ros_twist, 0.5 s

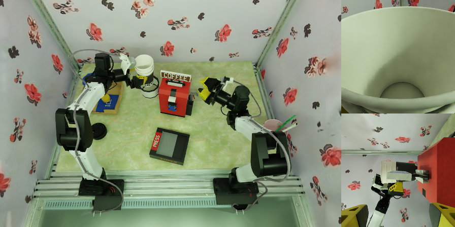R 388 -152 265, 60 80 1, 2 0 -100, 60. L 474 115 262, 38 -89 -26, -92 -39 -1, 76. Camera -158 -15 985, 49 0 -87, -1 -100 -1

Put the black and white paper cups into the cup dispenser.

right_twist: {linear: {x: 0.000, y: 0.000, z: 0.000}, angular: {x: 0.00, y: 0.00, z: 0.00}}
right_gripper: {position: 0.060}
left_twist: {linear: {x: -0.001, y: 0.001, z: -0.003}, angular: {x: -0.01, y: 0.00, z: 0.00}}
left_gripper: {position: 0.074}
